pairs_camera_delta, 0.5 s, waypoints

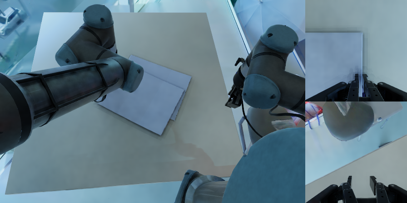R 279 -8 769, -5 45 89, -38 82 -43, 44. L -163 -88 846, -6 45 89, -89 -43 16, 11. Camera 753, 5 -45 -89

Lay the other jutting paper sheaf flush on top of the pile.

R: position x=-113 y=-81 z=+44 rotation rx=+0.1 ry=+0.1 rz=+0.0 grip=-1 | L: position x=+22 y=+16 z=-43 rotation rx=+0.3 ry=+0.1 rz=+0.0 grip=+65
